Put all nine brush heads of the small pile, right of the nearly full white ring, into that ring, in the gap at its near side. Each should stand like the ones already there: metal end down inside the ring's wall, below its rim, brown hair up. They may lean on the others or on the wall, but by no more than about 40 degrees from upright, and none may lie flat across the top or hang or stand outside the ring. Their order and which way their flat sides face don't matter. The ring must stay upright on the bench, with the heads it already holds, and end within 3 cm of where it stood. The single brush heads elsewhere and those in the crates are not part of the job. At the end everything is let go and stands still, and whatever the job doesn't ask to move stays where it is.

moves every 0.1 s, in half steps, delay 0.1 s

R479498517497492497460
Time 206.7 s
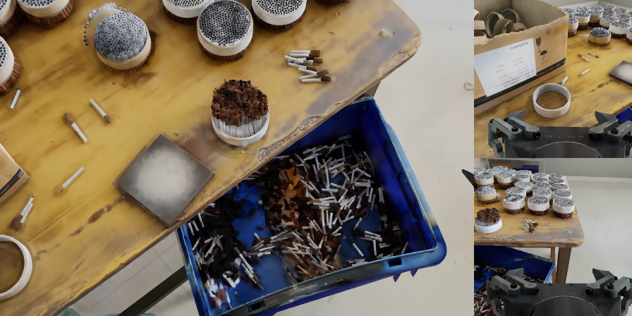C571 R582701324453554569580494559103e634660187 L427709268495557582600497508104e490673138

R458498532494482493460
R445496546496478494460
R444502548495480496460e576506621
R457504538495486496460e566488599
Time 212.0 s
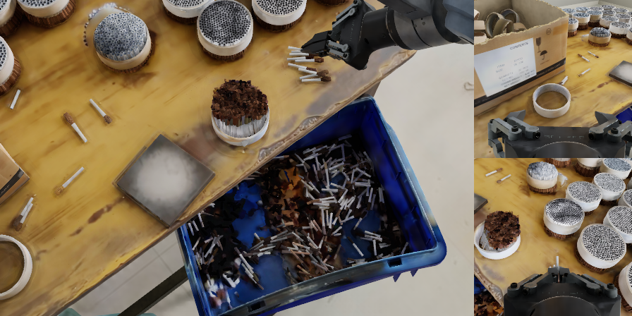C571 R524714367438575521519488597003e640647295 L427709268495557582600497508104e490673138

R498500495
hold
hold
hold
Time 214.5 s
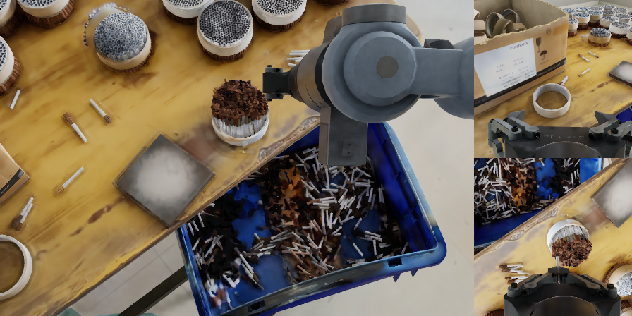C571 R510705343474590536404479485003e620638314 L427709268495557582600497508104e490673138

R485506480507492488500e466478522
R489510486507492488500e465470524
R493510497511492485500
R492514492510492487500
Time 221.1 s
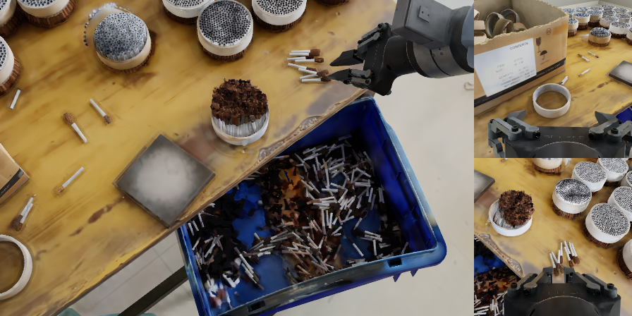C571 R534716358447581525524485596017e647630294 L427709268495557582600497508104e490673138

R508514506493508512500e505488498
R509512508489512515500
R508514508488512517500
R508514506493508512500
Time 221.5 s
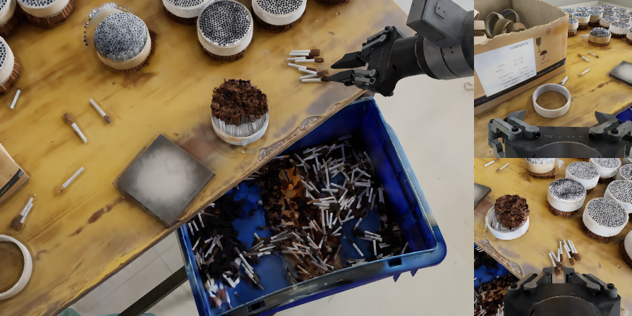C571 R535718358441577523531495595017e648629293 L427709268495557582600497508104e490673138

R511508505496504505500
R505502502
R503500503
R503500503
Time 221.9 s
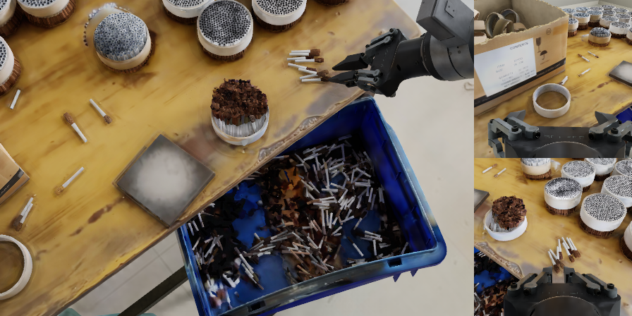C571 R535720359438575522533499594017e649630292 L427709268495557582600497508104e490673138

R503500503
R503500503
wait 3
R489504504500500500495
R476506509500498500495
R469508510502496501493
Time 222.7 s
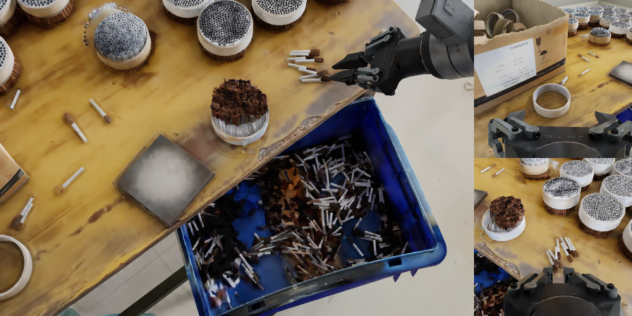C571 R534720359438576522533499594014e648630293 L427709268495557582600497508104e490673138

R474510510
R486514507
R492518503
R499516502
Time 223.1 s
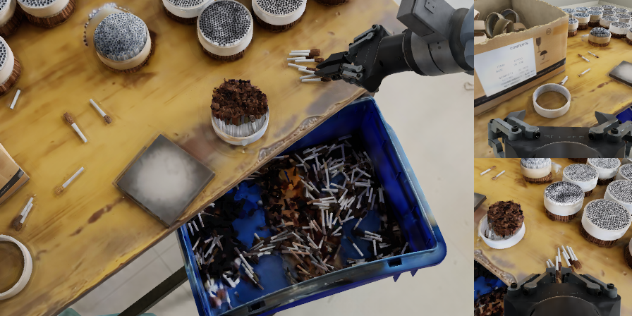C571 R530722361438575522531498595008e645632296 L427709268495557582600497508104e490673138

R498512499
R500506500
R501506498e495492507
R501506498499498497495e497492507
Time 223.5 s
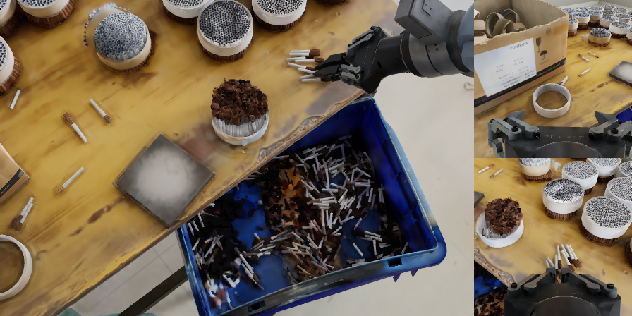C571 R530723361437575522532498595008e644633297 L427709268495557582600497508104e490673138

R501506498499498497495
R501504498501500498495
R501504498
R502504496
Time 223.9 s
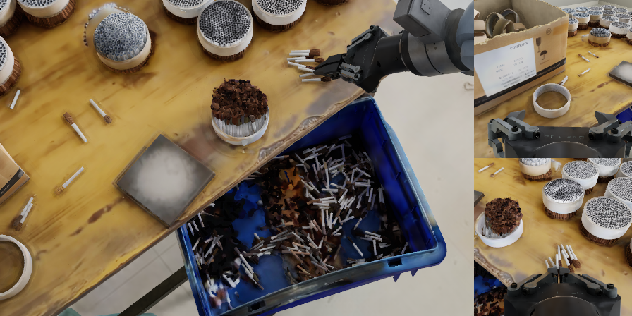C571 R530723362438575522531498595004e644632298 L427709268495557582600497508104e490673138

R502504496
R502494496501496498506
R502484496503494499500
R499454497513484495500
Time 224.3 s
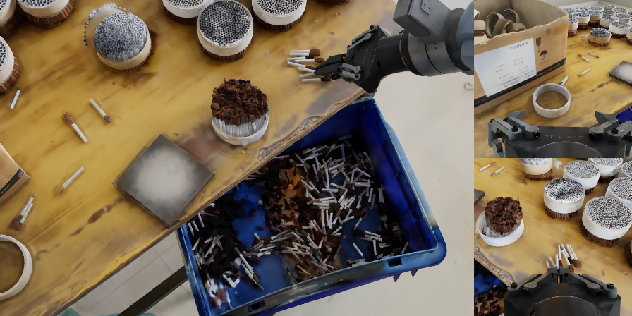C571 R530723362438576522530497595004e644631297 L427709268495557582600497508104e490673138

R497430497523472493500
R495448498514480498500
R497482497504494500500
R500502496
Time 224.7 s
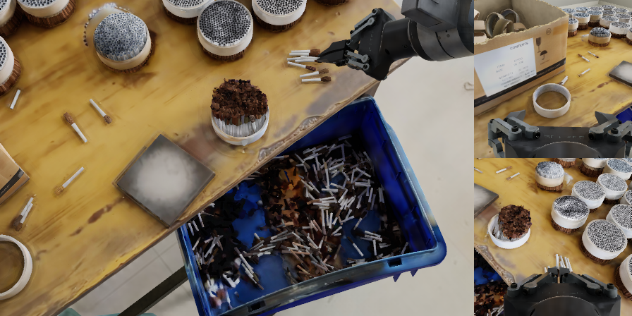C571 R530713362438575521518487598004e646628296 L427709268495557582600497508104e490673138

hold
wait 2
R499500497523472493500
R498500499546442485500
R499498497552432481500
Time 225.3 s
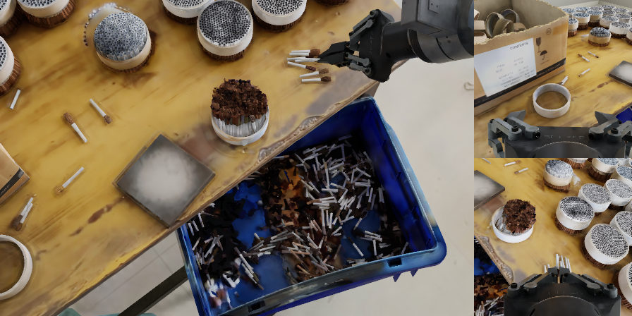C571 R530713361437575521496470595004e646627297 L427709268495557582600497508104e490673138

R500500500552432481500
R498500499552432481500
R500500500554434482500e500506500
R500500500554434482500e501510498
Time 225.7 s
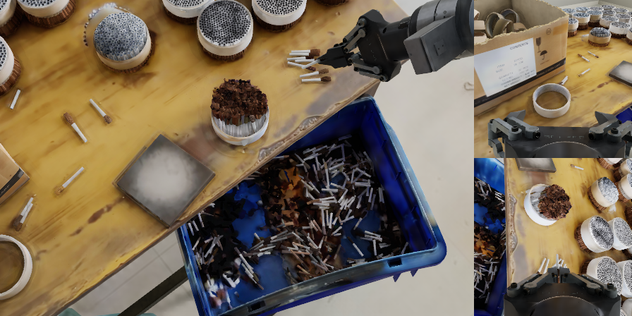C571 R530713361438576520453443568004e645625298 L427709268495557582600497508104e490673138

R500502496551434483500
R492482492537452479500
R490466489526472476500
R467452475525476478500
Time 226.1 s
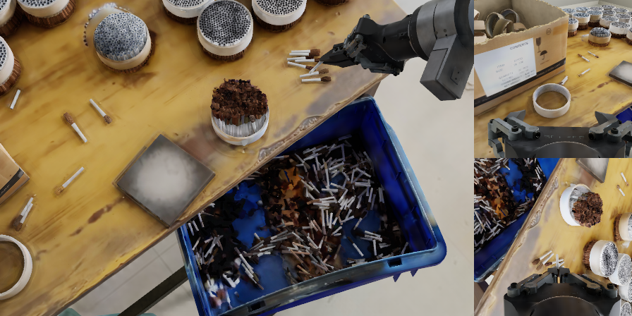C571 R530711360443580521423440521004e645625298 L427709268495557582600497508104e490673138

R460458463525476478500
R450466450523476477500
R446472444523478477500
R459482458515484487500e475510522
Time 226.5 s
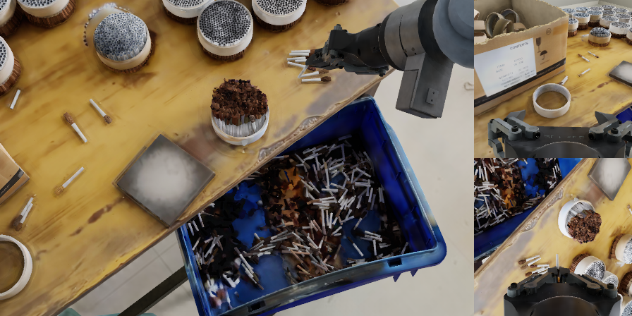C571 R524705354453584527413450502004e641623302 L427709268495557582600497508104e490673138

R458490457513484486500e469516526
R459500460517484481500
R454496456512484488500
R469504467512486488500
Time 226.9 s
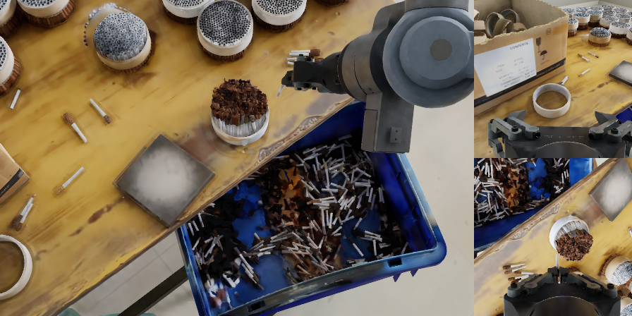C571 R514703345460586532409462486004e633625309 L427709268495557582600497508104e490673138

R473508477515486485500
R469510471513486486500
R483506484508492491500
R489510491510490491500
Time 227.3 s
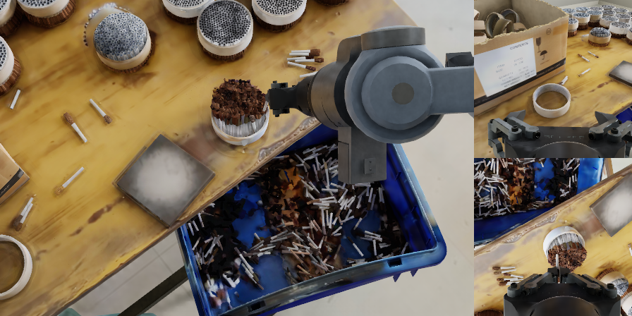C571 R511705342465586536407472476004e626626314 L427709268495557582600497508104e490673138

R491512496511490490500
R489514491509490489500
R490510493508490491500
R493510495508492492500
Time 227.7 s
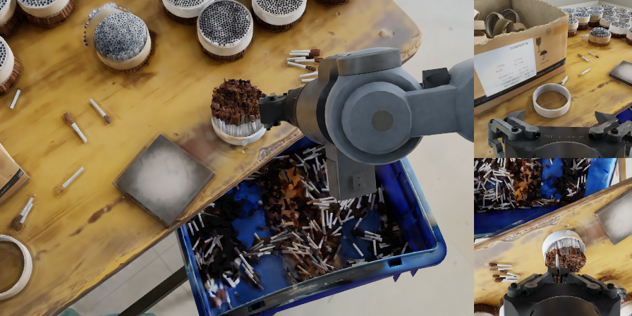C571 R509707341468586541407481467004e620626317 L427709268495557582600497508104e490673138

R496510500512490488500
R497510501516486483500
R496510500514486484500
R498506499508492491500
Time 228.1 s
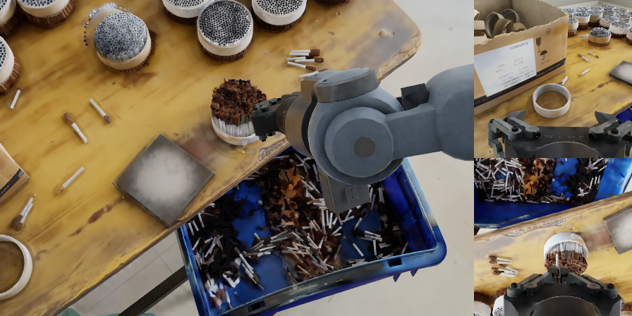C571 R508709341472585546409492460004e616626319 L427709268495557582600497508104e490673138

hold
hold
hold
hold
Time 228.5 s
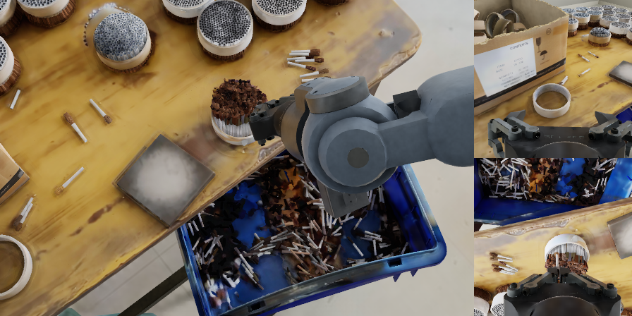C571 R508710341474584547410496458004e614626320 L427709268495557582600497508104e490673138

R500514496
R501528494
R500534489
R501528494
R500518496
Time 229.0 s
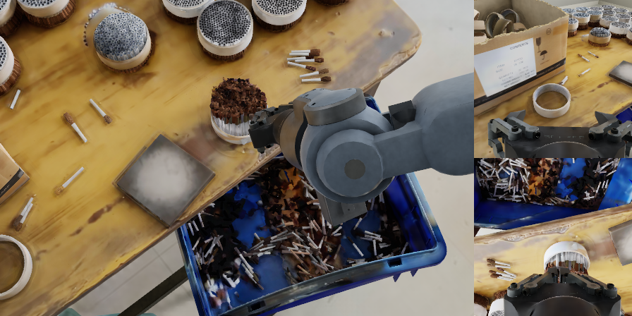C571 R508714340474584548410496457004e614628320 L427709268495557582600497508104e490673138

R501510498
R500504500497500501514
R500504500497500501505
R503502503
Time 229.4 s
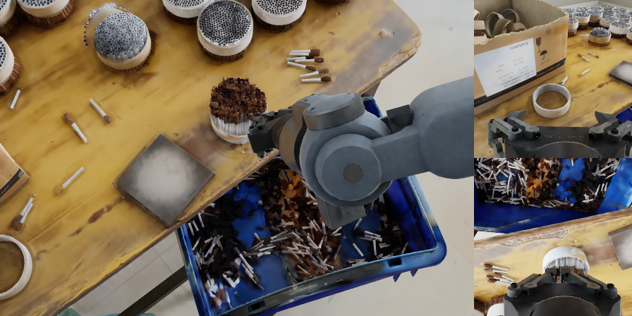C571 R508716339473584547410495457008e613629320 L427709268495557582600497508104e490673138

hold
hold
hold
hold
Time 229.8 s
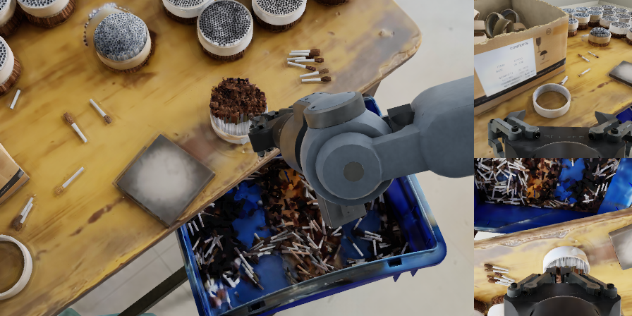C571 R508716339473584547410495457007e614629319 L427709268495557582600497508104e490673138

hold
R503492497500504500500
R506484492499504502500
R506462481495516511500
R510446476492530518500
R502460481494518513500
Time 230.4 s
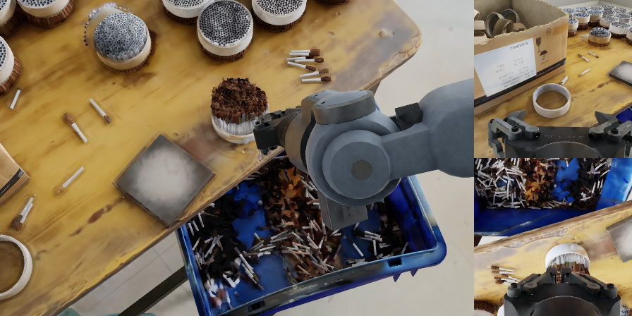C571 R510709337474584547405488470007e616628319 L427709268495557582600497508104e490673138

R499486488
R500498496
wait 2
R512490507488506508500
R528480517475512517500
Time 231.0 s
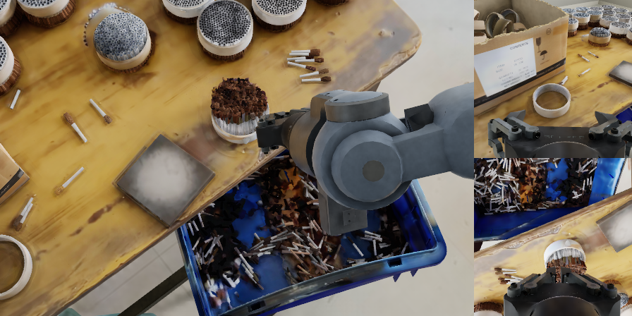C571 R510708335473585545405484472007e619628317 L427709268495557582600497508104e490673138

R544480544471516522500
R551490553471518522500
R558502561474518519500
R557512558476516516500
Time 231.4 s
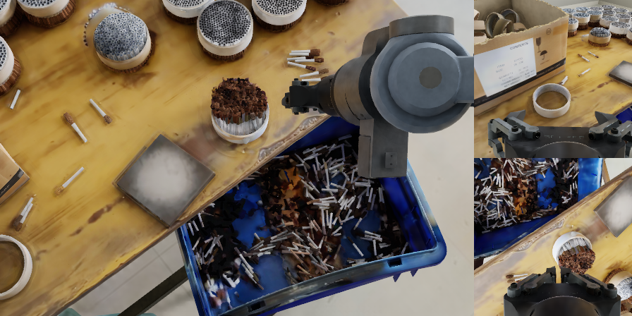C571 R519705343462588528408464488007e634625308 L427709268495557582600497508104e490673138

R547514547482512512500
R543518547481512513500
R545526546478514516500
R546526549482514512500e518514479
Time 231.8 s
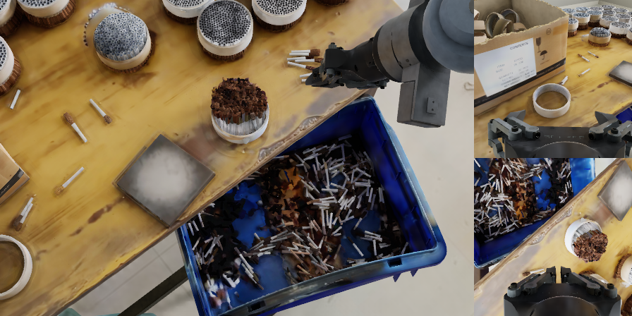C571 R528708351454587517412453502007e642625301 L427709268495557582600497508104e490673138

R538528538482512512500e510518487
R527530527481512513500
R531532529483512510500
R518520519489506506500
